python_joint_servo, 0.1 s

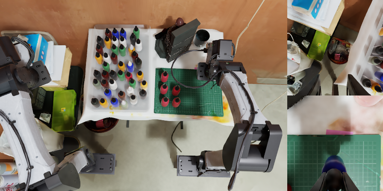R joints 0 91 64 -40 0 0, 368 -234 108, 41 0 -91, -1 -100 0, 19. L joints 26 74 88 -74 0 1, 264 353 278, 44 20 -88, 42 -91 0, 31. Camera 4 7 897, 31 1 -95, 3 -100 0
right.servo_j([-0.007, 1.584, 1.124, -0.693, 0.004, 0.003])
right.gripper.move(0.019)
left.servo_j([0.447, 1.299, 1.532, -1.297, 0.008, 0.009])
left.gripper.move(0.031)

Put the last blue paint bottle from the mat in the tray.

right.servo_j([-0.008, 1.565, 1.182, -0.776, 0.003, 0.002])
right.gripper.move(0.000)
left.gripper.move(0.030)
